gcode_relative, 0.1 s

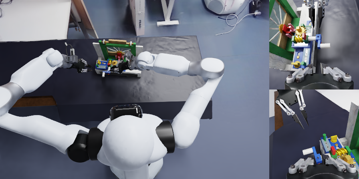R 489 108 178, 22 75 -62, 92 -37 -12, 20. L 500 239 187, 18 -46 -87, -97 7 -24, 19. Camera -28 -21 1167, 34 -2 -94, -9 -100 -1

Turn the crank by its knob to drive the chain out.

T1 G91 G1 X-1.0 Y0.6 Z2.5 A0.6 B2.0 C-3.6 S20.5
T2 G91 G1 X-2.8 Y11.9 Z5.9 A-2.3 B-2.5 C1.0 S20.0
